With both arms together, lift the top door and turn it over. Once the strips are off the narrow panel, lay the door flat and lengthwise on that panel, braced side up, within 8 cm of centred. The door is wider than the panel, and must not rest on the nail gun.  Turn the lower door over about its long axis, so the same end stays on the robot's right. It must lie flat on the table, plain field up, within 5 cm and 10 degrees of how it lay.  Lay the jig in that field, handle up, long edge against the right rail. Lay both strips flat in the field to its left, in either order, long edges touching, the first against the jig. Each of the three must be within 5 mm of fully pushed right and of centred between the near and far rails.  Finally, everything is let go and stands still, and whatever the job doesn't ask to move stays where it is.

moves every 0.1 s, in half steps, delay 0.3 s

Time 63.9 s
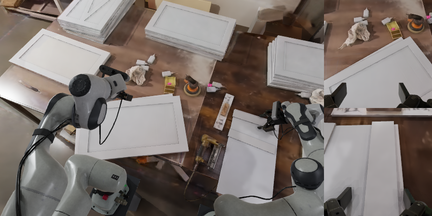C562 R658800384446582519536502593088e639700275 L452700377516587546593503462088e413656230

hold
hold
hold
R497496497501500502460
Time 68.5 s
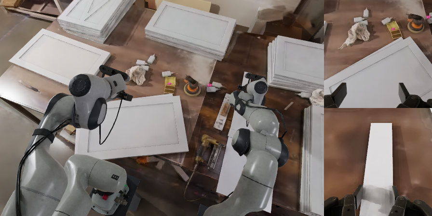C562 R648797446519584551595498467053e600699311 L452700377516587546593503462088e413656230

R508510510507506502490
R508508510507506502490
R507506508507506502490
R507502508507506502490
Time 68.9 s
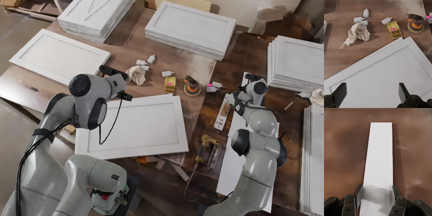C562 R649798447519584551594498467053e600702311 L452700377516587546593503462088e413656230

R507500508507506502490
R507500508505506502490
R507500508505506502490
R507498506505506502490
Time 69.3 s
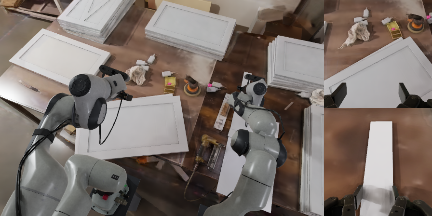C562 R649799447519583552594498467053e600703312 L452700377516587546593503462088e413656230

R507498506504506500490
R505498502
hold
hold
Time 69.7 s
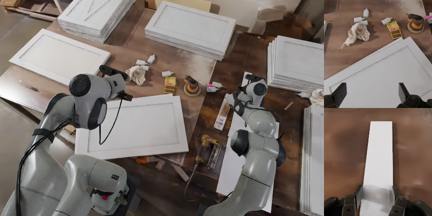C562 R649799447520583553594500466053e600703312 L452700377516587546593503462088e413656230

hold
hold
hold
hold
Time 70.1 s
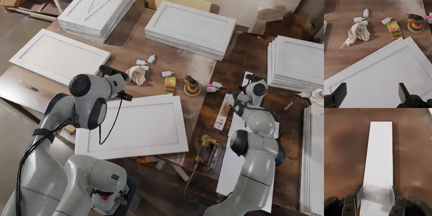C562 R650799448520582553593500464053e600704312 L452700377516587546593503462088e413656230

R500500500500498500536
R500500500500498500536
R500500500500498500536
R500500500500498500525
R499500498500498500514
hold
